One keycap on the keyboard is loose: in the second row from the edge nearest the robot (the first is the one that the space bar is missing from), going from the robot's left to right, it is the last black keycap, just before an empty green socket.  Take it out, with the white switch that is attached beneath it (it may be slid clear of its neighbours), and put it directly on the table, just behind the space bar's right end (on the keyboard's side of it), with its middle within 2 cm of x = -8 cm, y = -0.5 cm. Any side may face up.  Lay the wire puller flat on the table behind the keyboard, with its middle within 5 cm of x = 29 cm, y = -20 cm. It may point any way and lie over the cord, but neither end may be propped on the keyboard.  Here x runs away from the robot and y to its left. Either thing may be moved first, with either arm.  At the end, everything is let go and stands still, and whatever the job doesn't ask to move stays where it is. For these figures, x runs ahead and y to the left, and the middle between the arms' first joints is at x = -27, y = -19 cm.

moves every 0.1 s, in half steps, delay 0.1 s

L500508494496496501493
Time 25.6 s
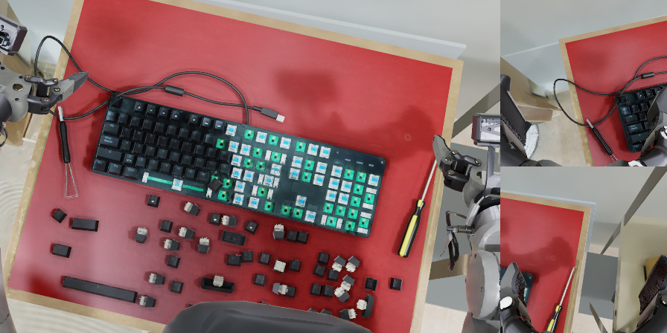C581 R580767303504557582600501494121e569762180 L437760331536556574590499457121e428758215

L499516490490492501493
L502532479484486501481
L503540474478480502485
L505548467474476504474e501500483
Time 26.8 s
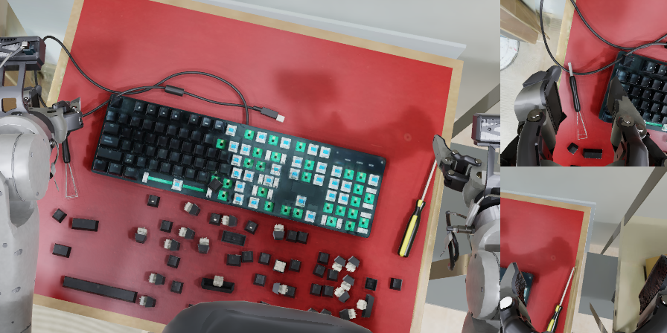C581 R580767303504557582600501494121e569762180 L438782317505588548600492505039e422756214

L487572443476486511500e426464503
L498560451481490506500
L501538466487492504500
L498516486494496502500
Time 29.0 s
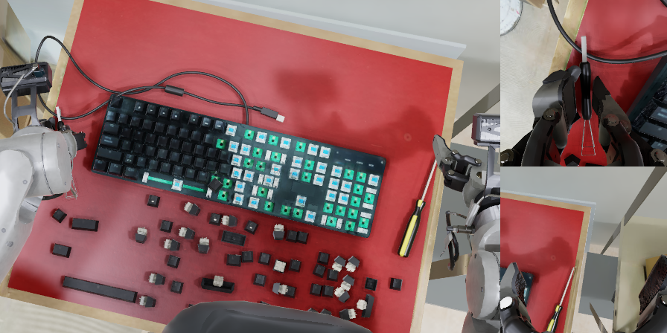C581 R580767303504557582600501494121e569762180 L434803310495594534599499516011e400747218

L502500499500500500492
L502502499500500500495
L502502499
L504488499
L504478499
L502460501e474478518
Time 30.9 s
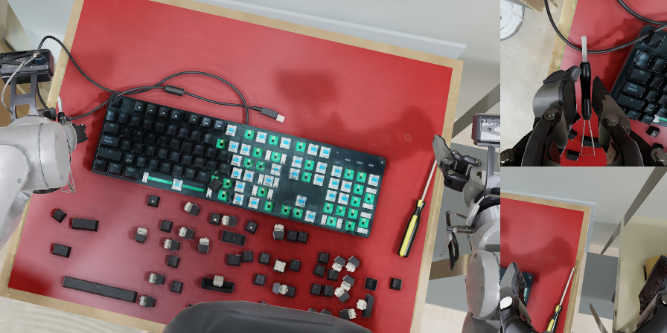C581 R580767303504557582600501494121e569762180 L437790310496594534599500512010e393740225

L588486524500534500491e510484568
L590484530501538502490
L603486530500538500490
L613490529499536498490
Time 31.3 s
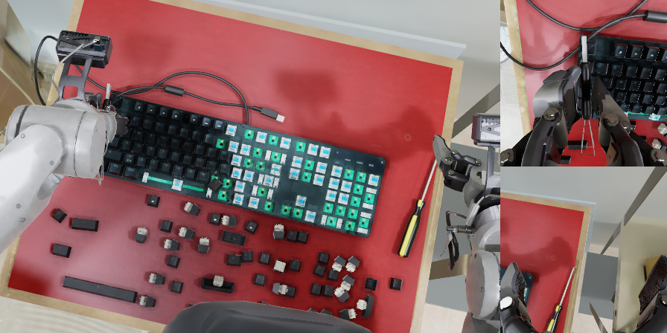C581 R580767303504557582600501494121e569762180 L455788315505594533599499485010e397739238

L604492528500536500491e539486570
L590496523500536500490e530476566
L588498528502538501490
L598502529502538499490
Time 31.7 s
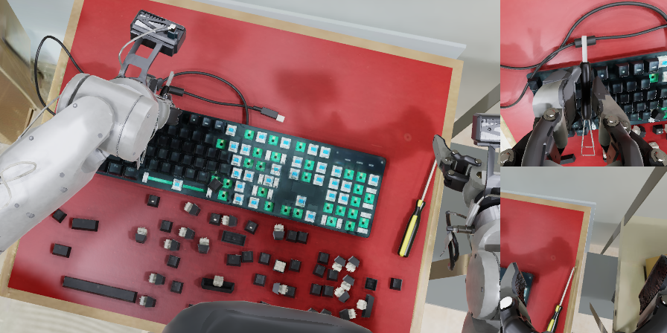C581 R580767303504557582600501494121e569762180 L475787320514594530592499460010e406737250

L610502528500538500490
L608502529500536500490e570476561
L611500530499538498490e572468560
L605500532501538502490
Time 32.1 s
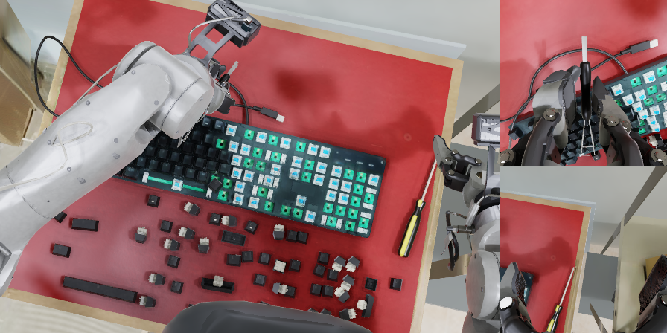C581 R580767303504557582600501494121e569762180 L496788325522594525577499436010e420735261

L609500530500536500490
L612502527500538500490
L602504528500536500490
L597502526500536500490
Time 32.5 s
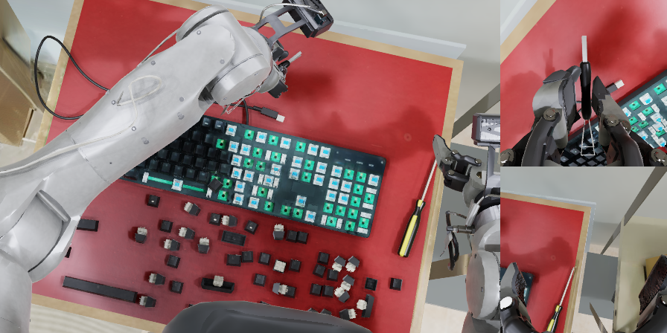C581 R580767303504557582600501494121e569762180 L514789330528594519559499419010e436730269

L580514522500528500490
L570524517500520500490
L536544510501510502491
L514554504
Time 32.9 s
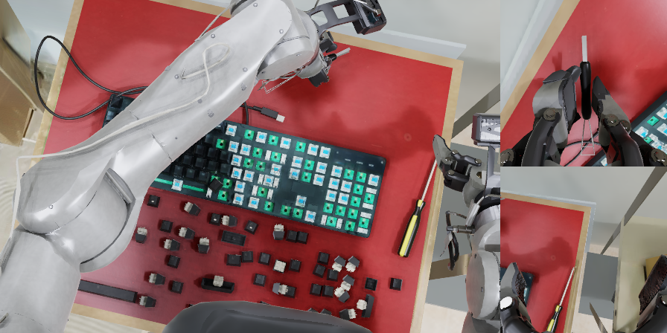C581 R580767303504557582600501494121e569762180 L533793335532594513540499408010e457722272

L498548501
L499532496
L503520497
L501520498
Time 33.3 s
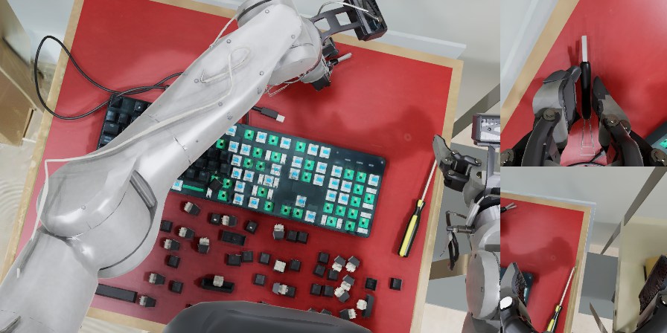C581 R580767303504557582600501494121e569762180 L533801335532594513540499408010e463720270

L501510498501500502514
L502502499501500502507
L502502499500500500505
hold
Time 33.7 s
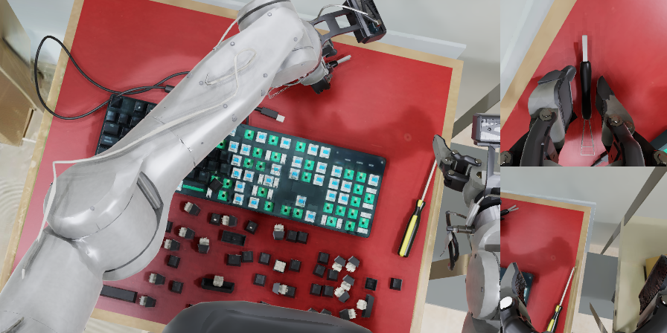C581 R580767303504557582600501494121e569762180 L533803335531594513540499409018e464720270

hold
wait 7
L500482500
L500466500
L494440493
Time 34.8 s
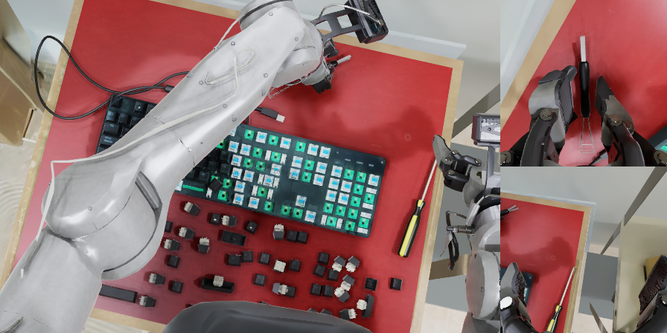C581 R580767303504557582600501494121e569762180 L533801335531594513540499408018e463720270

L485424484
L475442472501518504500
L468470463501534512500
L454494449501542516500
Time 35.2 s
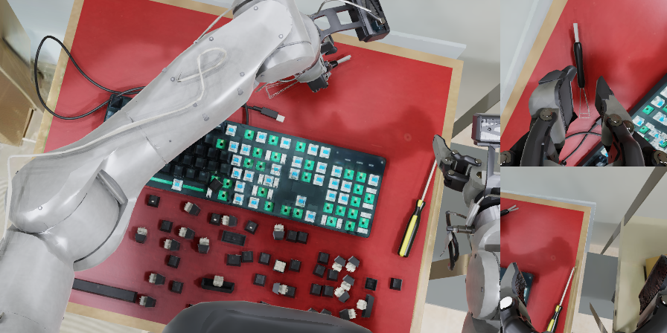C581 R580767303504557582600501494121e569762180 L530789331530595511532501405018e452722272

L446500439501544516500
L439506435501544518500
L441506434501544518500
L443504433501544516500e438486508
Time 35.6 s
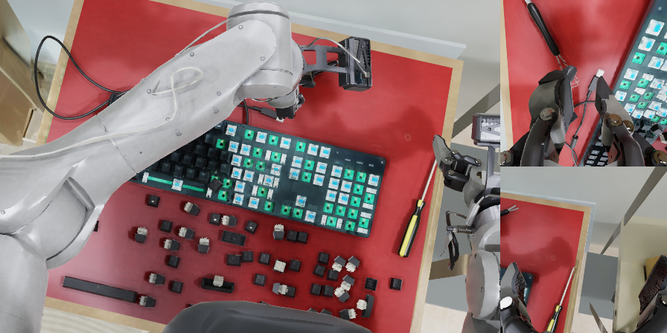C581 R580767303504557582600501494121e569762180 L519788319520598504500504400018e442724273

L440504432503544516500e437474512
L436502438505546517500
L438500437503546518500
L448502444501546518500
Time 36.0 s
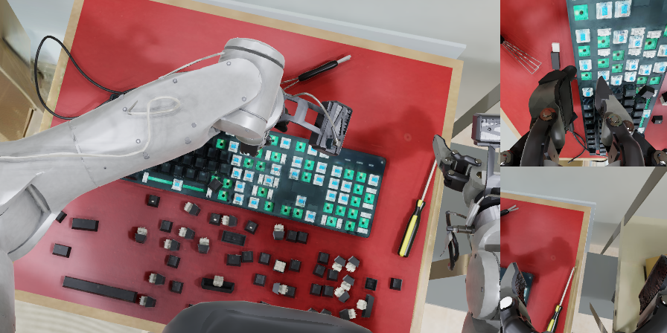C581 R580767303504557582600501494121e569762180 L507789305509600500467503406018e431721274

L455502453501546518500e477460515
L453510447501526510500e459464510
L442516444504506505500
L450522452
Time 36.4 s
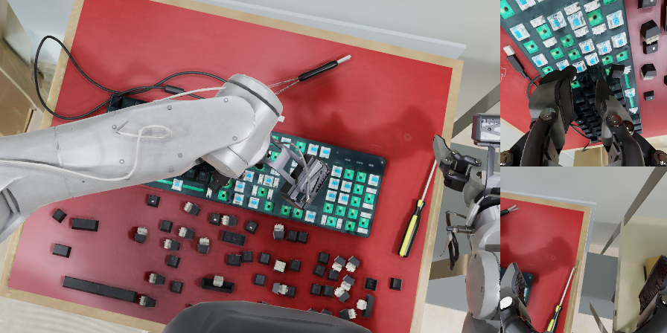C581 R580767303504557582600501494121e569762180 L498790295500600500446500416018e424716275

L468520462
L484510482e485480505
L493506492e495476510
L495498504
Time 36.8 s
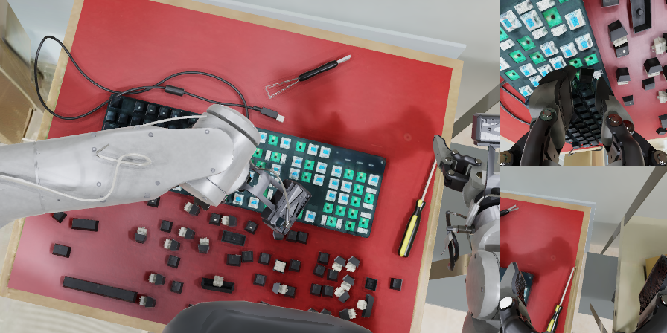C581 R580767303504557582600501494121e569762180 L493793288500600500446500416018e418716273

hold
hold
hold
L498504499500506500500
L498506499500510500500
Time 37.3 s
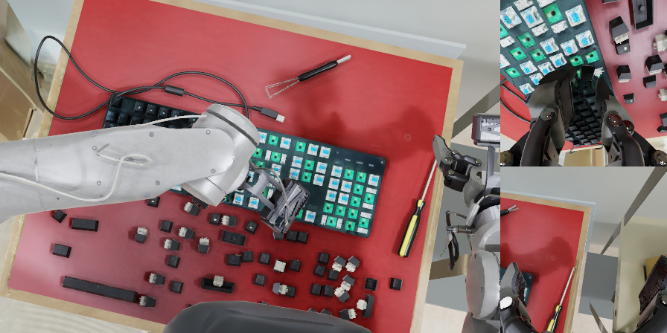C581 R580767303504557582600501494121e569762180 L492793289499600500445500416018e418714274

L497512497500516500500e503478510
L496518495498522501500e504472513
L492514502501520502500
L494512502501514502500
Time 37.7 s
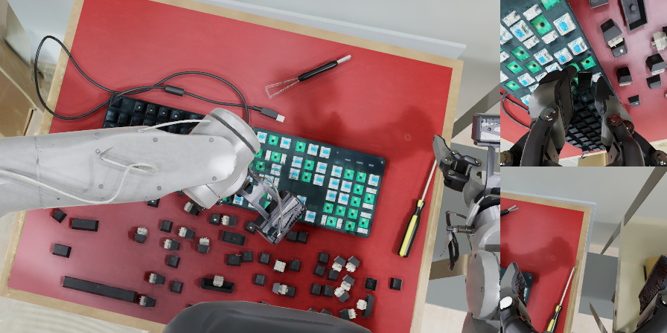C581 R580767303504557582600501494121e569762180 L492795288500600500435500424018e418711275

L498514499500506500500
L499518498e509480510
L499518496e512474513
L495510506
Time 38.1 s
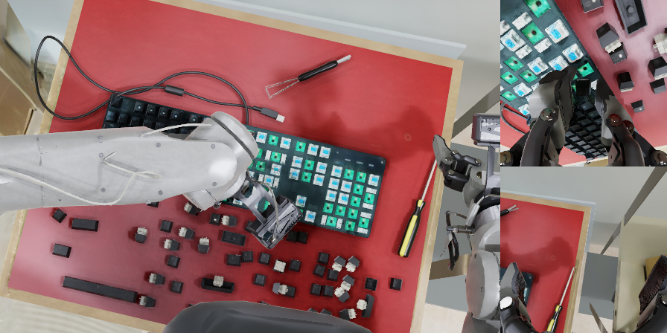C581 R580767303504557582600501494121e569762180 L492798287500600499432500426018e419710276

L497506503
hold
L500502500501500502495
L500502500501500502495
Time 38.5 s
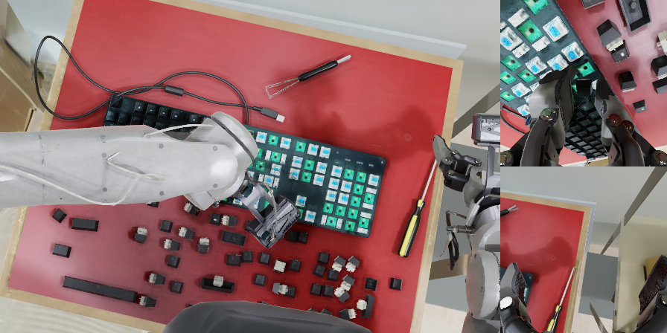C581 R580767303504557582600501494121e569762180 L491799288500600500432500427017e419708277

L500502500500500500493
L500500500500500500494
L500500500500500500495
L500500500500500500495
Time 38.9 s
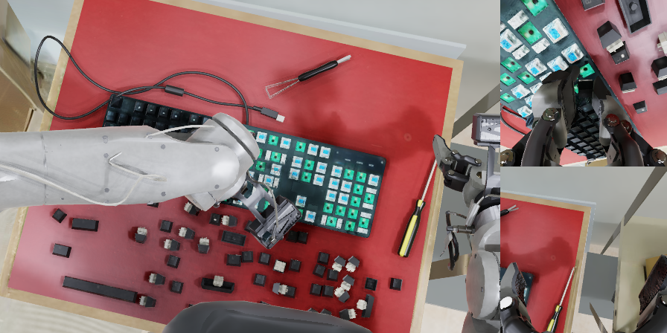C581 R580767303504557582600501494121e569762180 L491799288499600500432499427012e420708277

L500500500500500500495
L500486500500500500506
L500472500
L501458502
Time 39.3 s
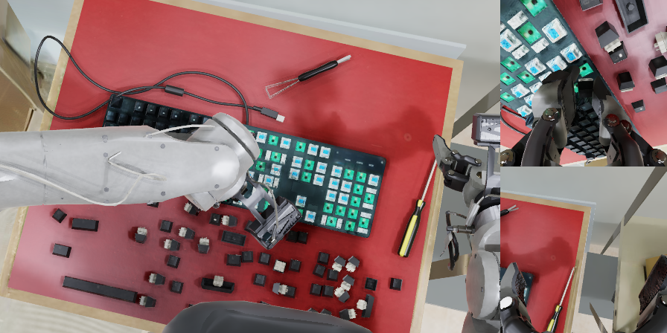C581 R580767303504557582600501494121e569762180 L491799287499600499432499427012e420708277

L501450504e497452511
L502466506e498462509
L498486507
hold
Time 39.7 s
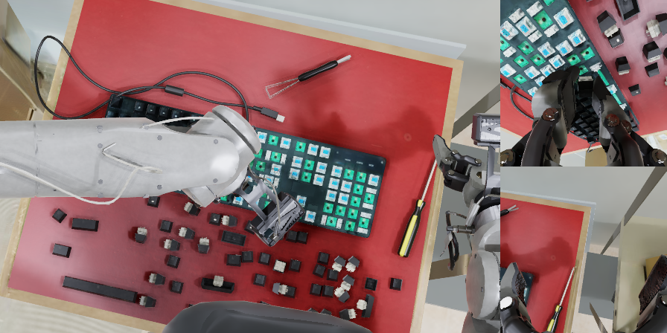C581 R580767303504557582600501494121e569762180 L492791288500600500432500427012e419701279

hold
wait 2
L488500487500496500500
L476500476500490500500
L457502454500484500500
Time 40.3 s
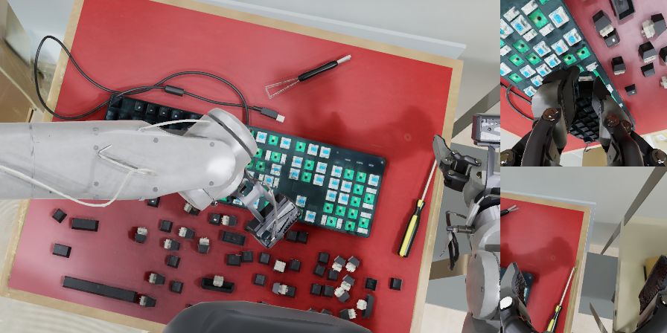C581 R580767303504557582600501494121e569762180 L490790287500600500434500425012e417701278

L446502439500480500500
L433504420498476501500
L427504415498472501500
L424504412498472501500e430494460
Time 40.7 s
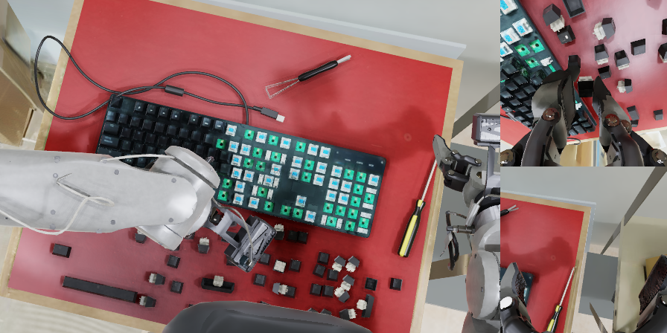C581 R580767303504557582600501494121e569762180 L479791274500600501447501415012e406701273

L425504414498474501500e430492454
L432508424498476501500
L440516432498476501500
L464532454498486501500
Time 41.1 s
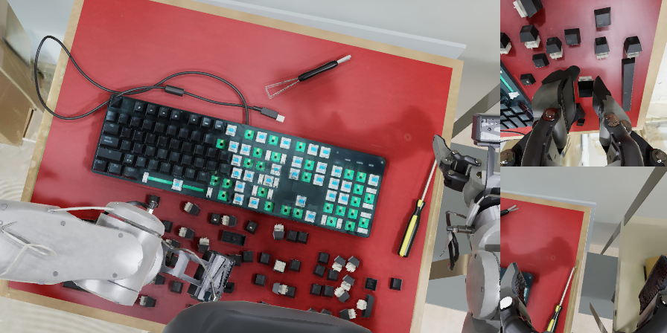C581 R580767303504557582600501494121e569762180 L465792259500600501465501406012e393700265

L482546474
L493540492
L498530494
L501522498
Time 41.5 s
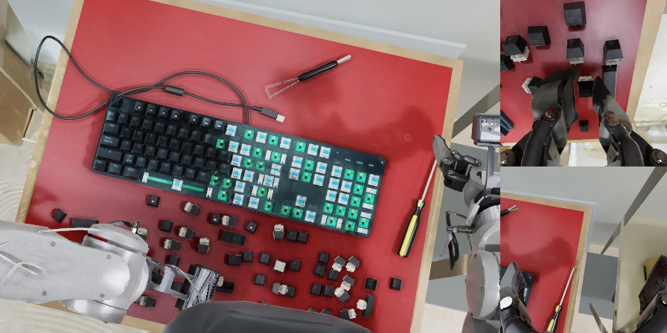C581 R580767303504557582600501494121e569762180 L462799255500600500469500405012e390703262

L499520498
L499512498498500501514
L501504498498500501506
L502502499
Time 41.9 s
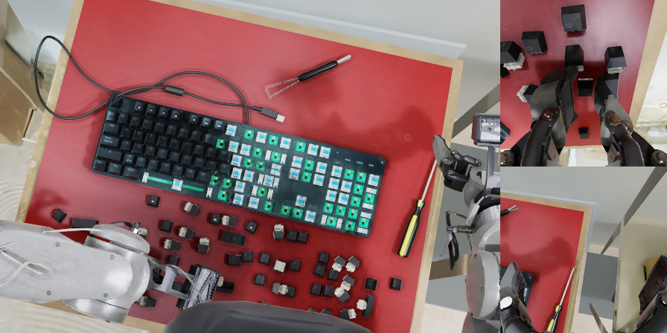C581 R580767303504557582600501494121e569762180 L462802255499600500469500405018e391704262

hold
hold
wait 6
L500484500
L500470500
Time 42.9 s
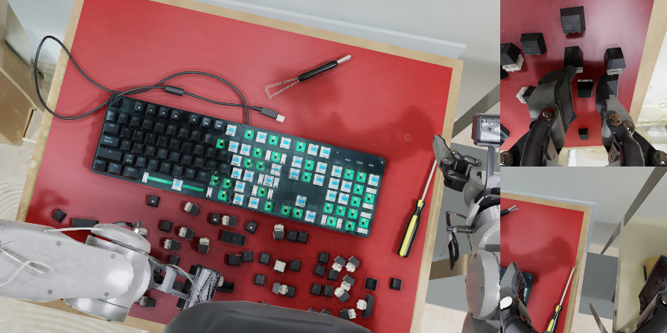C581 R580767303504557582600501494121e569762180 L462801254499600499469499405019e391704262

L502450508502500499517
L502436514502500499517
L504438520504500499526
L504448520504500499517
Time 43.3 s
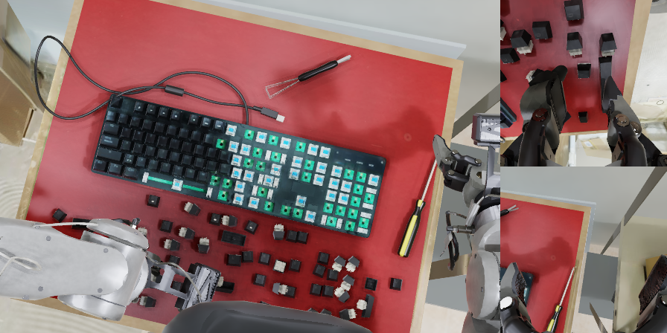C581 R580767303504557582600501494121e569762180 L462792255499600499469498405037e390700261

L501470512502500501510
L500488508
hold
hold
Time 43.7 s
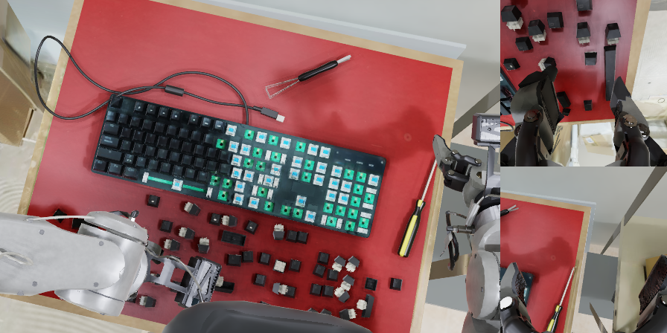C581 R580767303504557582600501494121e569762180 L462787257499600499468499405050e389698261

hold
hold
hold
hold
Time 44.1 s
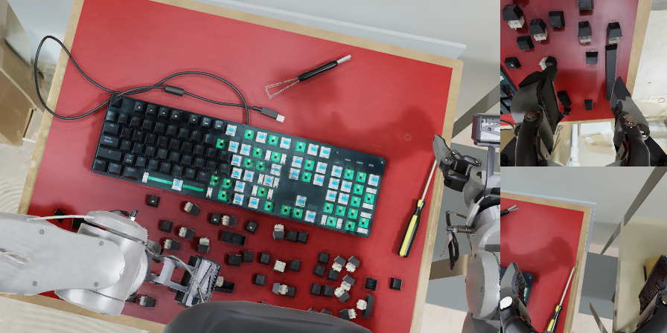C581 R580767303504557582600501494121e569762180 L462787257499600500469500405050e389698262

hold
hold
hold
hold
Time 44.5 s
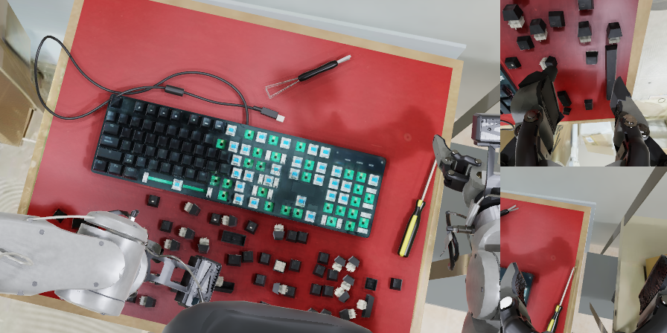C581 R580767303504557582600501494121e569762180 L462787257499600500469500405050e389698262

hold
hold
hold
hold
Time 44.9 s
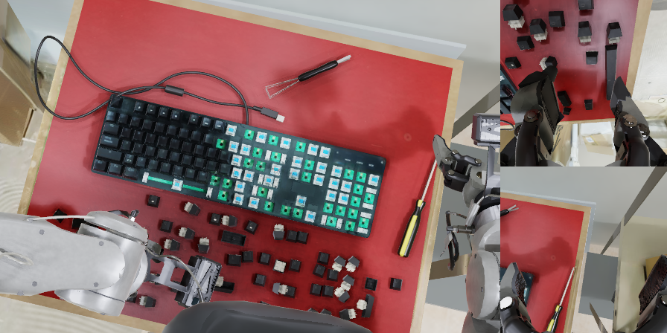C581 R580767303504557582600501494121e569762180 L462787257499600500469500405050e389698262

hold
hold
hold
hold
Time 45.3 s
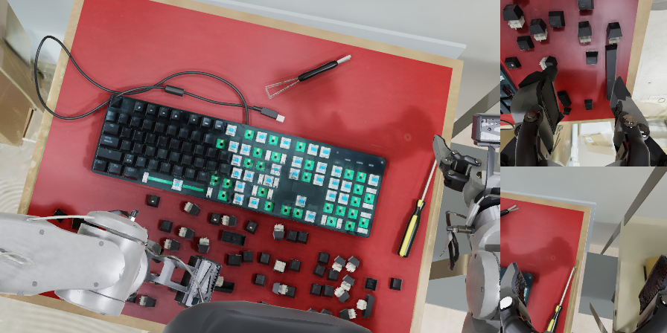C581 R580767303504557582600501494121e569762180 L462787257499600500469500405050e389698262

done
